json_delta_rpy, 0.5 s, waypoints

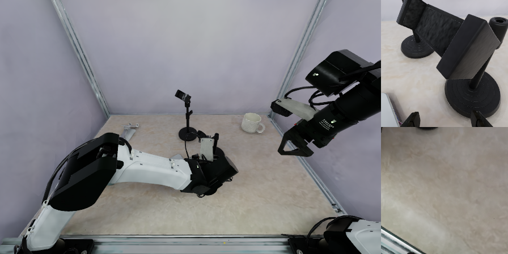R 194 -282 286, 28 20 -94, 58 -81 0, 91. L 302 -55 94, 92 -3 -39, -3 -100 1, 51. Camera -84 1 575, 77 0 -64, 0 -100 0

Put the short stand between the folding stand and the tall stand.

{"right": {"position": {"x": 0.2, "y": 0.1, "z": 0.1}, "rotation": {"roll": 0.0, "pitch": 0.0, "yaw": 0.1}, "grip": 1.00}, "left": {"position": {"x": 12.9, "y": -56.1, "z": -9.6}, "rotation": {"roll": 0.2, "pitch": -8.4, "yaw": 3.1}, "grip": 0.57}}
